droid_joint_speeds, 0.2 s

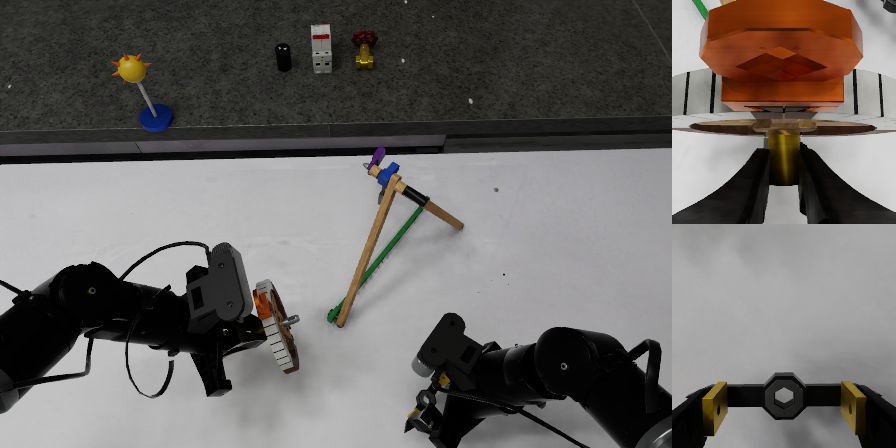R joints 20 75 -35 31 49 -46, 172 -155 76, 4 43 -90, 72 -64 -27, 74. L joints -21 87 -53 -46 51 78, 250 72 146, 10 -61 -79, -96 -28 9, 16. Camera 91 -23 710, 48 -2 -88, -5 -100 0

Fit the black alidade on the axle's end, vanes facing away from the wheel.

[0.00, 0.04, -0.08, 0.21, 0.08, 0.55, 0.67, 0.20, 0.14, -0.09, -0.21, 0.26, 0.91, 1.00]
